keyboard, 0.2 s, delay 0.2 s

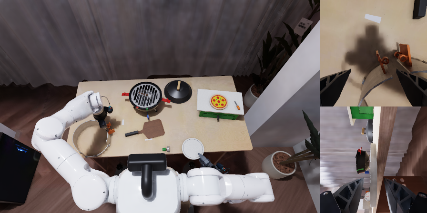R 231 1220 340, -53 1 85, 1 100 0, 35. L -370 1139 545, 0 100 -1, 29 -1 -96, 80. Camera 1224, -1 87 50, 100 1 0

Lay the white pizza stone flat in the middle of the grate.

R> x35
